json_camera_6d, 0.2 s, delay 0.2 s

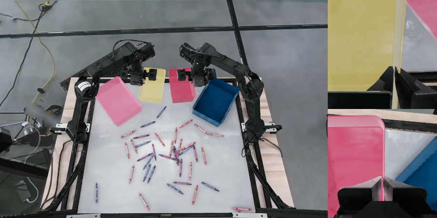R 155 -148 1049, -8 42 90, 99 -6 11, 2. L -122 -150 1050, 8 43 90, -99 -7 13, 2. Camera 1036, 0 -42 -91
{"right": {"position": [0.155, -0.148, 1.049], "rotation": [-0.099, -0.906, 0.411, 0.992, -0.056, 0.115], "gripper": 0.002}, "left": {"position": [-0.122, -0.150, 1.050], "rotation": [-0.120, 0.901, -0.417, -0.989, -0.074, 0.125], "gripper": 0.002}}

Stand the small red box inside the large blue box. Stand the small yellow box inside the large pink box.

{"right": {"position": [0.169, -0.143, 1.046], "rotation": [-0.064, -0.908, 0.414, 0.995, -0.024, 0.101], "gripper": 0.000}, "left": {"position": [-0.133, -0.146, 1.044], "rotation": [-0.099, 0.903, -0.419, -0.992, -0.055, 0.116], "gripper": 0.000}}
